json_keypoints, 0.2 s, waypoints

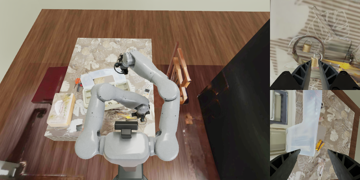R 588 77 337, 40 37 -84, 83 23 50, 54. L 299 -78 55, 1 2 -100, -19 98 2, 14. Camera -165 -40 1253, 52 0 -86, 1 -100 0
{"right": {"points": [539.3, 32.0, 437.4, 556.9, 68.2, 318.5, 618.3, 85.2, 355.7]}, "left": {"points": [298.2, -80.2, 175.5, 295.8, -61.3, 55.8, 302.3, -94.5, 55.2]}}

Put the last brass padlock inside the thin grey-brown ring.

{"right": {"points": [539.4, 31.6, 438.2, 557.2, 68.0, 319.3, 618.6, 84.7, 356.4]}, "left": {"points": [285.9, -96.3, 164.6, 284.1, -85.0, 44.7, 287.7, -104.7, 44.5]}}
